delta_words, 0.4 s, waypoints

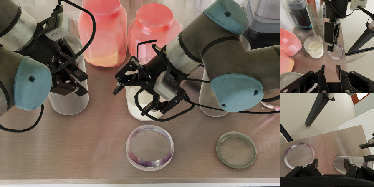R -28 692 507, -59 81 -1, -77 -56 31, 76. L -133 641 518, 51 86 2, 5 -1 -100, 37. Camera 861, -1 79 61, 100 1 0

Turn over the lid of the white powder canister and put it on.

R right 20 down 11 near 10 tipaway 10 ccw 14 tipright 1 L right 11 down 22 near 13 ccw 1 tipleft 3 open 6
